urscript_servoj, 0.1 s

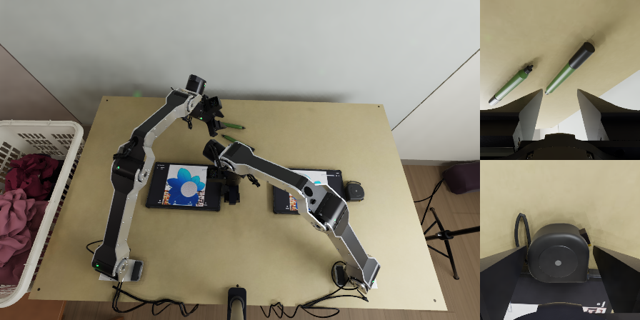R joints 55 133 111 -63 -3 -39, 269 36 20, 0 8 -100, -100 -5 0, 73. L joints -17 144 124 -41 27 49, 527 77 48, 25 -56 -79, 96 28 11, 47. Camera -4 8 792, 44 0 -90, 3 -100 2
servoj([0.9636, 2.3256, 1.9406, -1.0974, -0.0547, -0.6790]) # right
rq_move(44) # right
servoj([-0.3016, 2.5094, 2.1578, -0.7210, 0.4682, 0.8637]) # left
rq_move(119) # left

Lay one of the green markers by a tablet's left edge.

servoj([0.9607, 2.3342, 1.9695, -1.1246, -0.0626, -0.6797]) # right
rq_move(42) # right
rq_move(122) # left
